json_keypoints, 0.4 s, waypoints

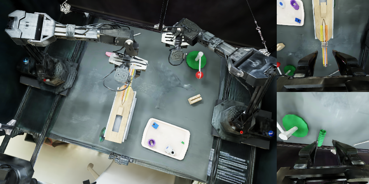R 299 -102 89, 10 -3 -99, -13 99 -5, 50. L 49 74 182, -29 0 -96, -3 100 1, 53. Camera -204 -40 936, 24 7 -97, 26 -97 0
{"right": {"points": [286.5, -98.6, 208.2, 303.5, -137.0, 90.4, 294.2, -67.9, 87.3]}, "left": {"points": [84.1, 74.0, 296.8, 48.2, 110.8, 182.4, 50.1, 37.5, 181.7]}}

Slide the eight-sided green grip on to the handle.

{"right": {"points": [357.6, -118.1, 177.6, 351.7, -152.3, 57.4, 363.1, -82.7, 57.7]}, "left": {"points": [84.1, 74.1, 296.6, 48.2, 111.4, 182.2, 50.0, 37.3, 181.5]}}
